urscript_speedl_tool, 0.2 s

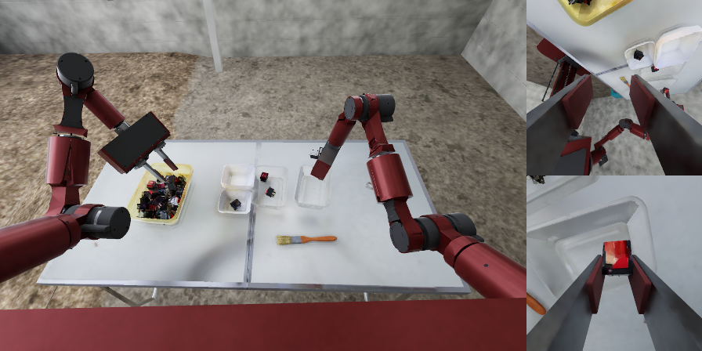R 175 661 541, -11 99 13, 49 -5 87, 25. L -277 526 436, 55 77 -31, 48 0 88, 40. Base. Head 0 50. Camera 748, -2 78 62, 100 2 0

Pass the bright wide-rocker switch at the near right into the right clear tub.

speedl(in_tool([0.006, -0.005, 0.065, -0.01, 0.06, -0.01]), a=5) # right
rq_move(217) # right
speedl(in_tool([0.000, 0.000, 0.000, 0.00, 0.00, 0.00]), a=5) # left
rq_move(147) # left
set_base([0.000, 0.000, 0.00])
set_head([0.00, 0.00])
